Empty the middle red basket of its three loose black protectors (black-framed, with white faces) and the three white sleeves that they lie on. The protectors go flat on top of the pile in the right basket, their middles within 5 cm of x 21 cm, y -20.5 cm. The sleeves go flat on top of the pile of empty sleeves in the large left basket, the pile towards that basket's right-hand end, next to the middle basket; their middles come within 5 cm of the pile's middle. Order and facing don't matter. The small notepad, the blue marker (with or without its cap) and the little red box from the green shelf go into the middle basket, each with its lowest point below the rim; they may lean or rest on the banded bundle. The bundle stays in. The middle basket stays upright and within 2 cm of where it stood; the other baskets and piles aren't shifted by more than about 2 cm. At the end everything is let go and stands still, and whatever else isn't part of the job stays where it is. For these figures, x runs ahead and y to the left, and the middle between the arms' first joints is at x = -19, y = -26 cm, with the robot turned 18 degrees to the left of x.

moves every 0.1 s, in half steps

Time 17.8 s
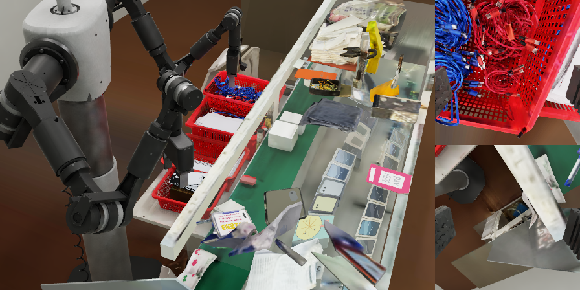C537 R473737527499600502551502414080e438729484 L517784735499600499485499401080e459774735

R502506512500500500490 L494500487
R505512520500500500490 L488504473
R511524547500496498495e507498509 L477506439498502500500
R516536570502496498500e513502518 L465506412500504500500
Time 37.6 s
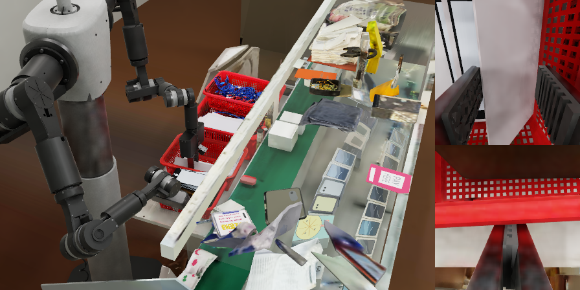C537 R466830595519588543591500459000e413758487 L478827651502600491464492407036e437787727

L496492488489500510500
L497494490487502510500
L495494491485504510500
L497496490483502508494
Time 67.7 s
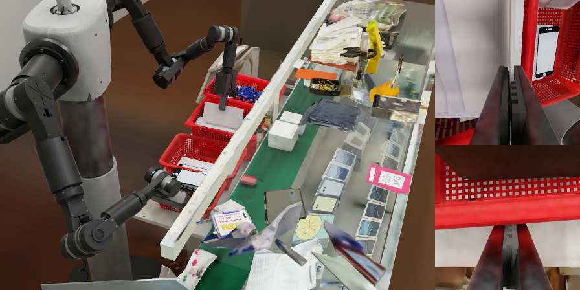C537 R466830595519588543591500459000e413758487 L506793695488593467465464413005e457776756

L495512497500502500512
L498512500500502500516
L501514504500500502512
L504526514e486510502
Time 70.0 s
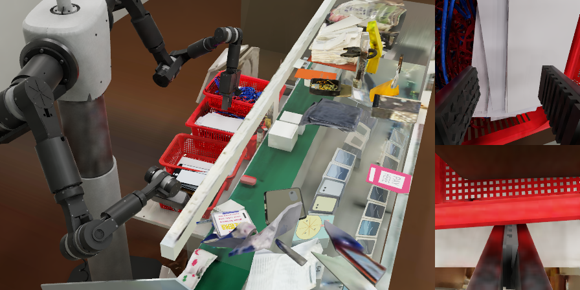C537 R466830595519588543591500459000e413758487 L509798705488595470467468411051e455776759

L477476422517496492537
L470492401523496491517
L459498385527496490500e504502386
L456500373529494490500e502494374
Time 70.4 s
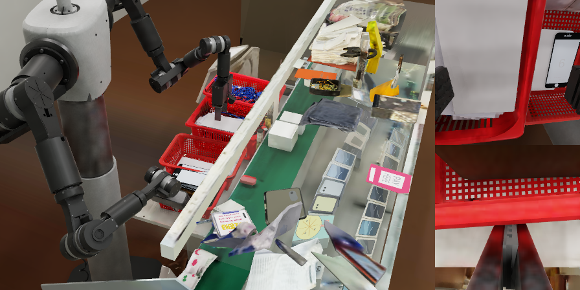C537 R466830595519588543591500459000e413758487 L503796686496599489471488405078e457776742

L453516371521496493500
L452534376517500494500
L455550399512500496500
L460556421
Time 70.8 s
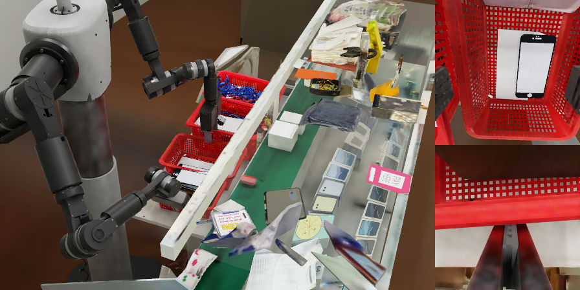C537 R466830595519588543591500459000e413758487 L495802663501600499472500404078e456775724

L471542450e492504487
L482528470e500500498
L495512491
L498502498
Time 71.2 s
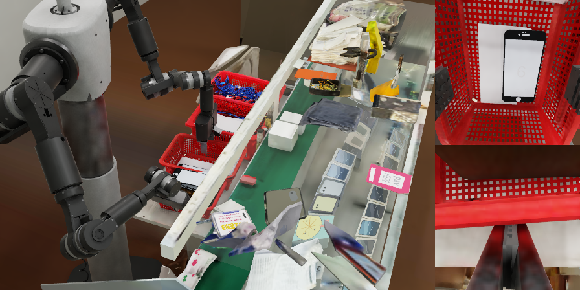C537 R466830595519588543591500459000e413758487 L491809657500600500472500404078e454776723

hold
hold
L492514501500500500494
L486528502500502500494
L468560505500504500487
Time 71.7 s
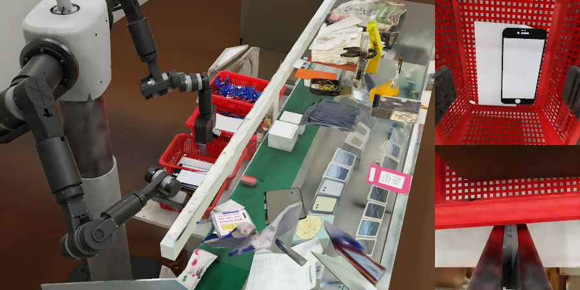C537 R466830595519588543591500459000e413758487 L490813656501600499471500404070e452778724

L456586506500504500487
L449598511502506502487
L449598511502506502487
L467582509502504502487e447528512
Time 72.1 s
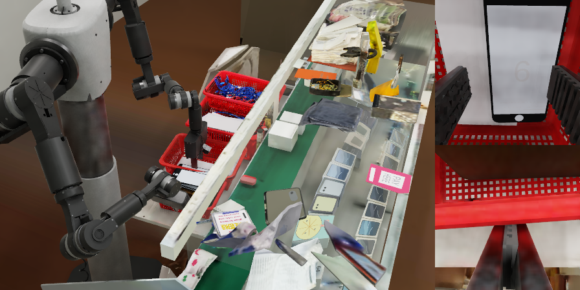C537 R466830595519588543591500459000e413758487 L481832657502600500467500405051e443785730

L485566508502502502487e456522500
L490542499500498502487
L494522501500500502487
L501508508500500500492
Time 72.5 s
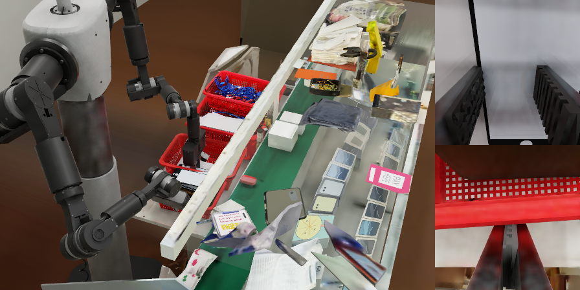C537 R466830595519588543591500459000e413758487 L479839658501600500467500406034e438787731

L504502516
L507502523e485508508
L511502533e486508512
L506502527
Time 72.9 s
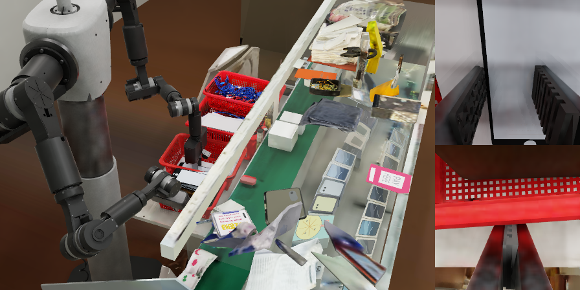C537 R466830595519588543591500459000e413758487 L481839662501600500467500406032e436788733

L507502521
L503492510
L501482504
L497486492500500500540
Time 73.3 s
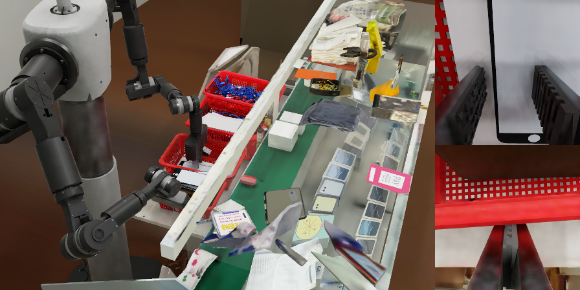C537 R466830595519588543591500459000e413758487 L481838665501600500467501406032e436788734

L495496482498500500540
L493498479500500500530
L493498477500500500510e490500473
L495504480e489500479
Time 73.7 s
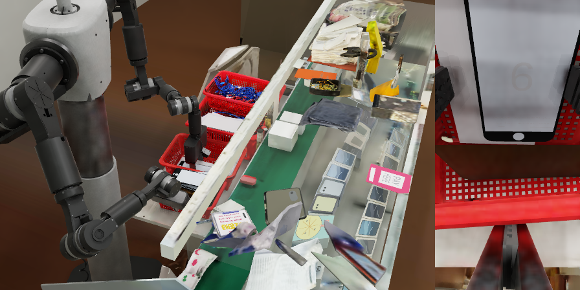C537 R466830595519588543591500459000e413758487 L481837661501600500467500405078e436788731

L496510488
L497506496
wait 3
L500502498
L498504498
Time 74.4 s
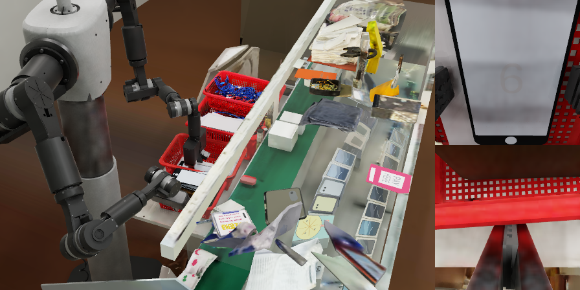C537 R466830595519588543591500459000e413758487 L480839660501600500467500405078e435788730

L498504498
L500504498
L500504500
L500504500
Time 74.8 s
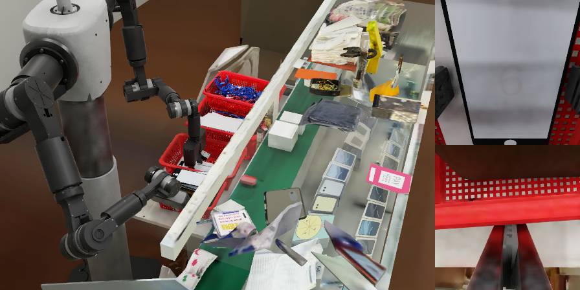C537 R466830595519588543591500459000e413758487 L480839659501600500467500405078e435788730

L500506500
L500506500
L500506500
L500504500
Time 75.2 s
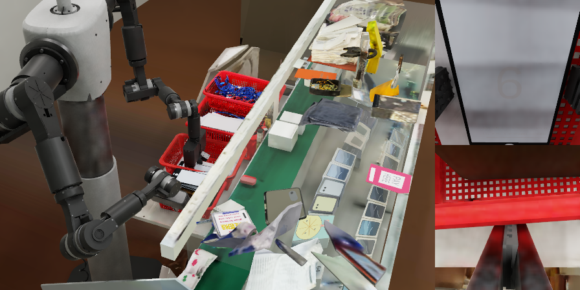C537 R466830595519588543591500459000e413758487 L480840659501600499467500405078e434788730

L500500500
hold
L500500500
L500498500
hold
L500498500500500500495
L500498500500500500495
L500500500500500500494
L500500500500500500494
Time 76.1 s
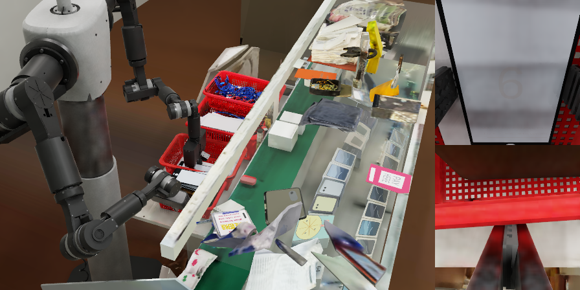C537 R466830595519588543591500459000e413758487 L480840659501600500467500405072e434788730

L500498500500500500494
L500498500500500500494
L500500500500500500495
L500500500500500500495
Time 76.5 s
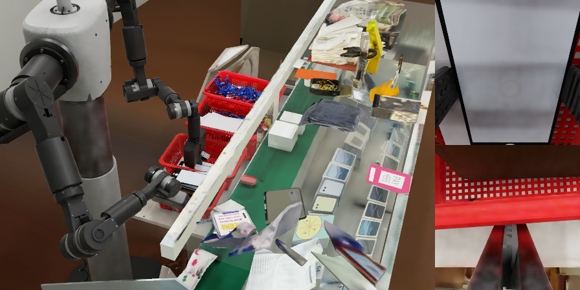C537 R466830595519588543591500459000e413758487 L480840659501600500467500405071e434788730

L500486500500500500507
L500472500
L500442500
L500414498
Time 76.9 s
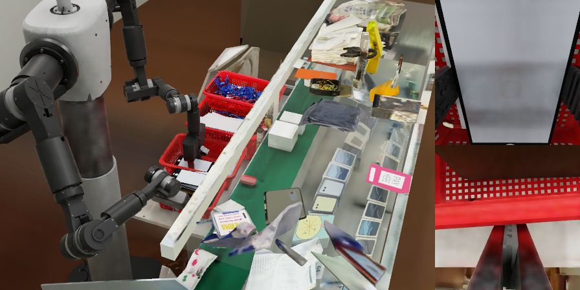C537 R466830595519588543591500459000e413758487 L479832661500600501467501405071e436787728

L503398493
L503390493
L504398471
L505412451
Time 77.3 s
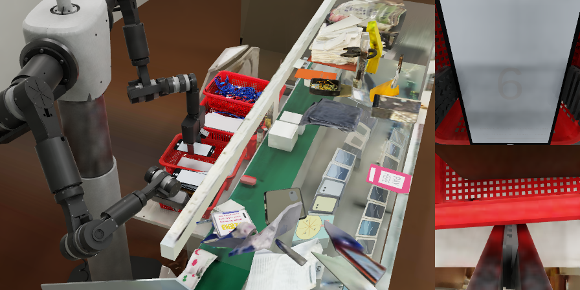C537 R466830595519588543591500459000e413758487 L479811658500600500468501405071e441783719

L503448423
L504476398
L500490385e532448429
L500492373e555432436
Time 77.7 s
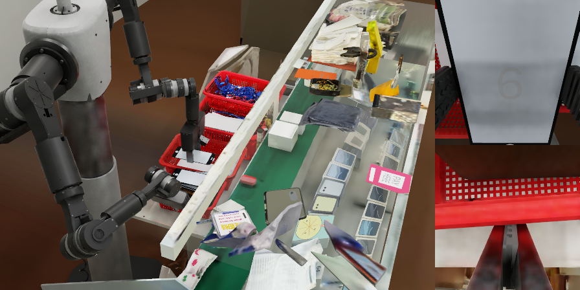C537 R466830595519588543591500459000e413758487 L479807636500600499468499405071e447774705

L505500390
L509502410
L508516442
L512530472
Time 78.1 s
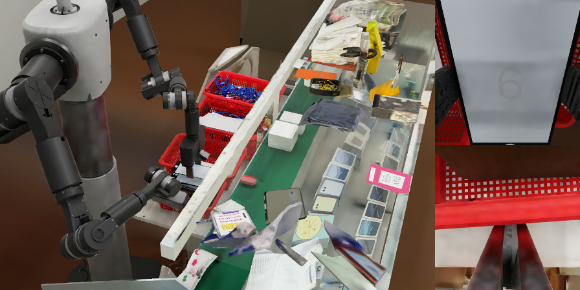C537 R466830595519588543591500459000e413758487 L480809618500600499468499405071e458761699

L504534487
L502530498
L500516500500500500514
L500504500500500500510
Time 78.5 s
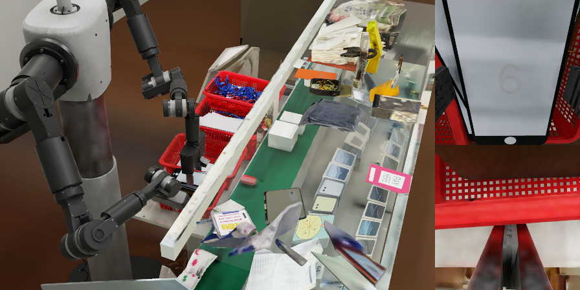C537 R466830595519588543591500459000e413758487 L480814617501600499468499405078e459761699

hold
hold
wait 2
L500488502
L500476502
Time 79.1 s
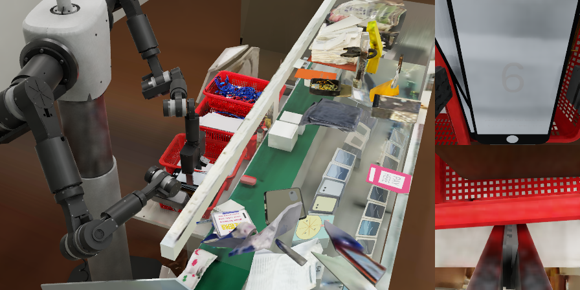C537 R466830595519588543591500459000e413758487 L480813618501600500468500405080e459761699

L503468522500498500500
L508464541
L515480564500496500500
L518496586500494500500e492542560
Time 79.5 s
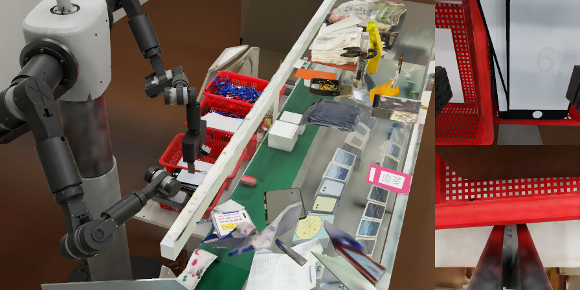C537 R466830595519588543591500459000e413758487 L482807628501600500469501405080e461764706

L525504607500494500500e487552577
L525510616500492502500
L529512605
L533512590
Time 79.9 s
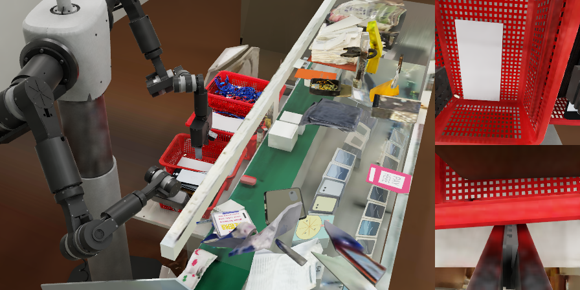C537 R466830595519588543591500459000e413758487 L488808649501600500473500404080e460771721

L525508561e490520540
L518506538e485516520
L504504514
L501502504
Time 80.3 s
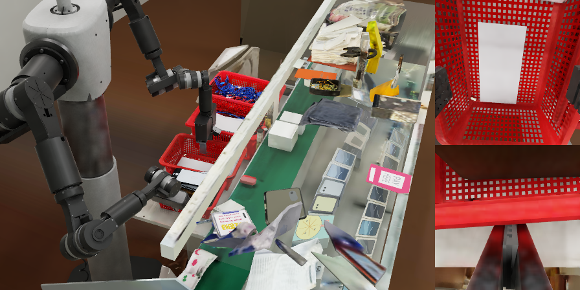C537 R466830595519588543591500459000e413758487 L491809656501600500473500404080e458774726

hold
hold
L494510503498500500495
L491518505498500500495
L479542511498502500494
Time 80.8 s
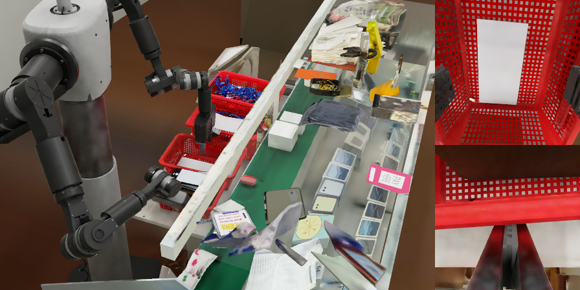C537 R466830595519588543591500459000e413758487 L490812657501600499473499404076e456776728

L470562514494506503494
L459582524494506503494e435550538
L455590527494506503494e420554536
L454586521495504505494
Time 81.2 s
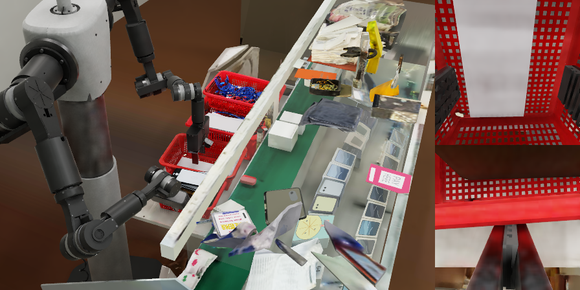C537 R466830595519588543591500459000e413758487 L482827660499600493468494405068e445784735

L466576519497502505494
L483558510500502502494
L493544505502500500494e460516491
L498528502500500500494e461516483
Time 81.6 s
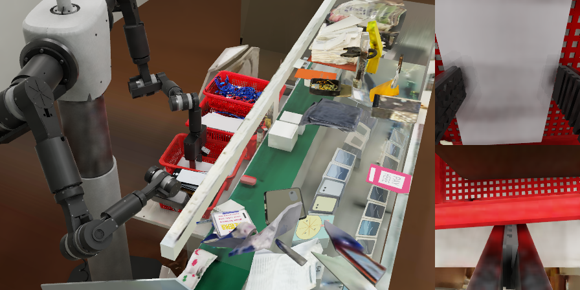C537 R466830595519588543591500459000e413758487 L480839663499600493467493406060e438788739

L494516499498498502494
L495508491500500502494
L494502483502500500494
L490500471500500500494e485502468
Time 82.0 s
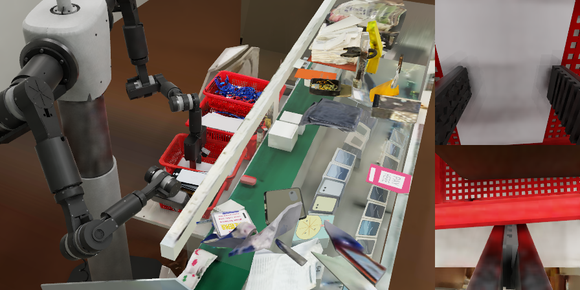C537 R466830595519588543591500459000e413758487 L480839662499600493468493406053e436789737

L500500500
L500500500500500500500
L502510498
L497502492
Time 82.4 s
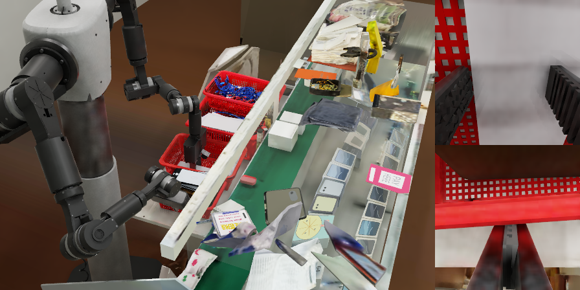C537 R466830595519588543591500459000e413758487 L480840661499600493468493406051e434789735

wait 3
L500498500
L500496498
L499498496500496500490
L499500494500494500490
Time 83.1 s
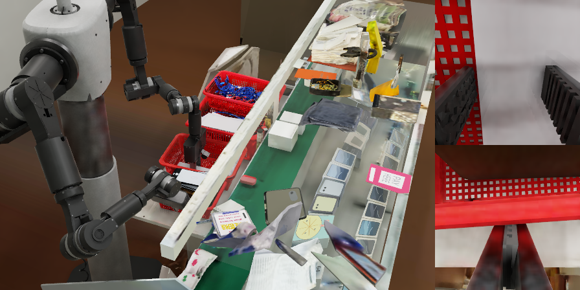C537 R466830595519588543591500459000e413758487 L479840660499600493469493405044e434789734

L497500490500494500489
L496500488498494500492
L494500487
L494500485
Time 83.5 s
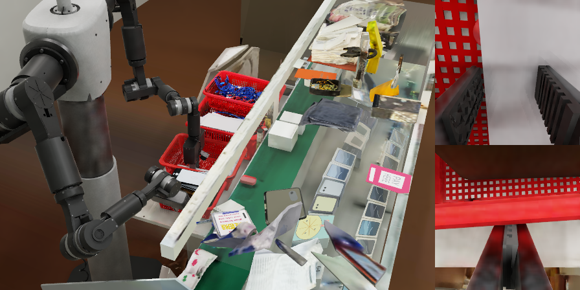C537 R466830595519588543591500459000e413758487 L478840658499600493472493404036e433789733

L496500486
L497498490
L499498494
hold
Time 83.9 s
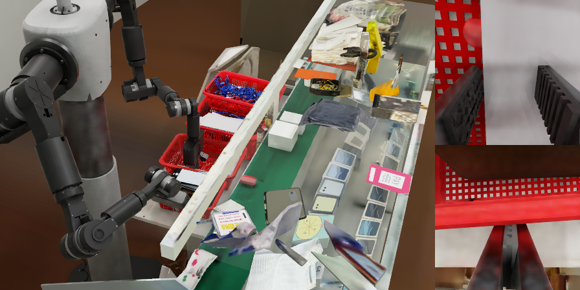C537 R466830595519588543591500459000e413758487 L478840657499600493473493404036e433789731

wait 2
L500498498500500502500
L499496496501498506500
L499492496501498510500
L499488496504498512500
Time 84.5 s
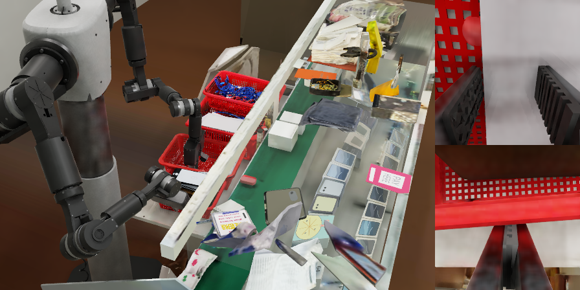C537 R466830595519588543591500459000e413758487 L477839657493600494474493404036e435788729

L503486495504500512500
L503486493502500514500
L501486494501506508500e534484497
L501484496500512502500e533486507
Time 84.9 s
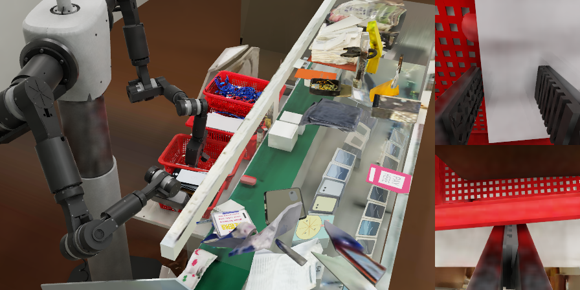C537 R466830595519588543591500459000e413758487 L477837656485599497472493404036e439786727

L502484498500516498500
L499484496499518494500
L497484496496512488500
L499482494494504485500
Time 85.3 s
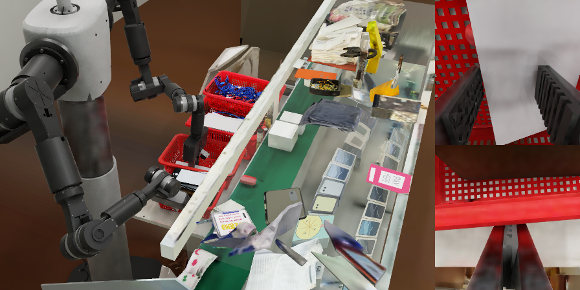C537 R466830595519588543591500459000e413758487 L478833655492600496463494407036e441785728

L497488496495502491500
L495490497495502491500
L495486493494500485500
L495486491496494488500e469512492
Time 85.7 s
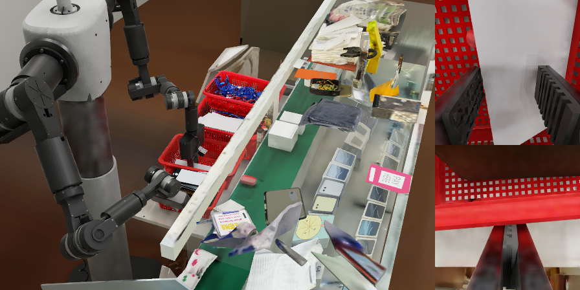C537 R466830595519588543591500459000e413758487 L477831654501600493463494407036e439787731

L495486491497488496500e469510478
L492490489498492500500
L495492491498496502500
L496490488499492504500
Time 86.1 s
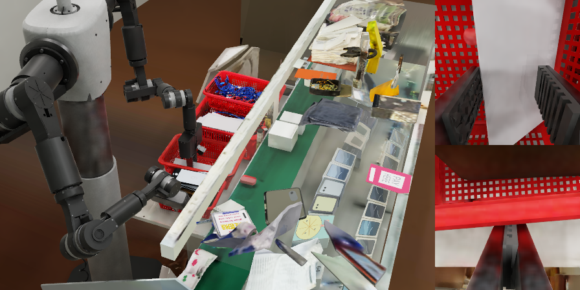C537 R466830595519588543591500459000e413758487 L477829653502600492468493405036e435788728

L496490486493496507500
L496490486489500508500
L497494492487502508500
L496494488485504510500
